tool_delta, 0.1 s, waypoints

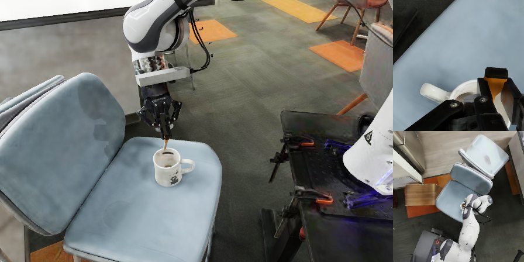R -67 533 562, 24 82 -51, -91 0 -42, 17. Camera 750, 3 68 74, 100 -4 0

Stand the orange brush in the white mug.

R508497489500503499483
